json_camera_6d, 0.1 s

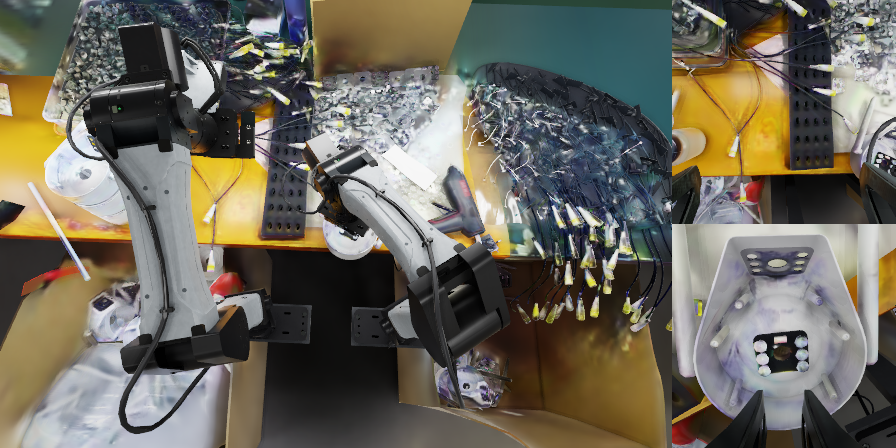R 29 -4 768, 7 28 96, 85 48 -21, 24. L -189 -140 596, 2 -15 99, 100 3 -2, 98. Camera 829, 0 -31 -95
{"right": {"position": [0.029, -0.004, 0.768], "rotation": [0.519, -0.830, 0.206, 0.852, 0.481, -0.209], "gripper": 0.024}, "left": {"position": [-0.189, -0.140, 0.596], "rotation": [0.030, -0.988, -0.150, 0.999, 0.033, -0.019], "gripper": 0.098}}

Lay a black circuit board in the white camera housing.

{"right": {"position": [0.065, -0.016, 0.754], "rotation": [0.600, -0.778, 0.186, 0.799, 0.570, -0.192], "gripper": 0.025}, "left": {"position": [-0.189, -0.140, 0.596], "rotation": [0.030, -0.988, -0.151, 0.999, 0.033, -0.019], "gripper": 0.098}}
